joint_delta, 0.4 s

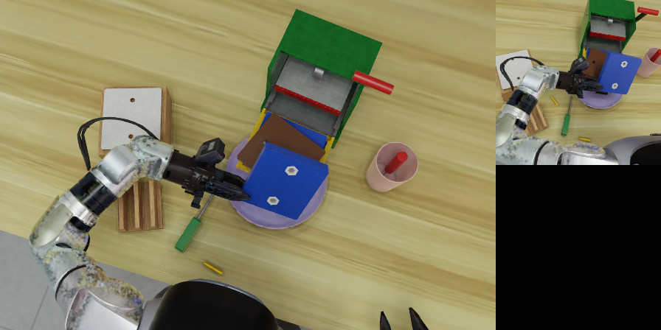R joints 48 -15 -52 -39 29 20 69, 126 -242 162, 82 40 -42, -44 90 0, 39. L joints -28 52 -27 -2 -60 40 -58, 242 44 147, 2 -96 -26, 80 17 -58, 16. Camera 73 -18 978, 25 8 -97, 31 -95 0

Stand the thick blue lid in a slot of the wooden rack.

R500500500500500500500501 L362561416562702355276484
